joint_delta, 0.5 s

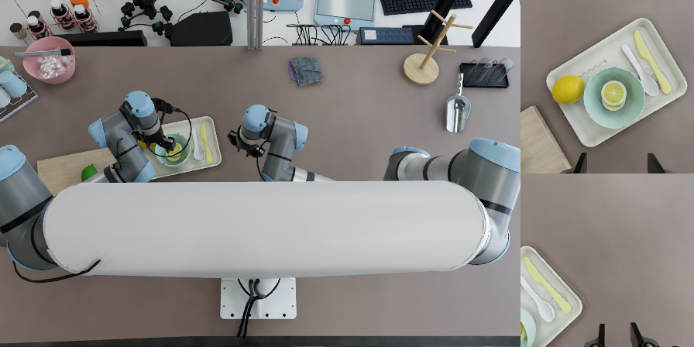R joints 28 -39 92 -94 106 104, 421 49 171, 7 12 -99, -51 -85 -14, 32. L joints -47 -104 -120 -82 -120 -36, 426 344 202, 0 0 -100, -33 -94 0, 70. Camera -187 21 1591, 35 -2 -94, -2 -100 1

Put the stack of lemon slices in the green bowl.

done
